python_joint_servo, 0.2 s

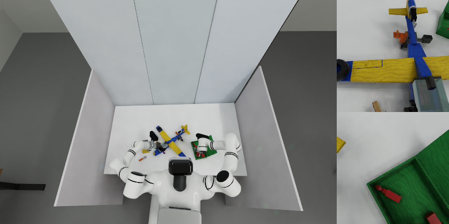R joints 56 88 -172 -84 53 52 104, 293 -186 50, 13 -5 -99, -33 -94 1, 16. L joints -25 -98 123 64 101 44 224, 334 113 53, 18 -51 -84, -79 -58 19, 44. Camera -90 41 1522, 46 2 -89, 0 -100 -2
right.servo_j([0.970, 1.531, -3.003, -1.472, 0.916, 0.913, 1.811])
right.gripper.move(0.016)
left.servo_j([-0.436, -1.717, 2.153, 1.121, 1.762, 0.768, 3.918])
left.gripper.move(0.044)

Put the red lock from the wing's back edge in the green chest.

right.servo_j([0.949, 1.518, -3.011, -1.498, 0.894, 0.903, 1.810])
right.gripper.move(0.000)
left.gripper.move(0.000)
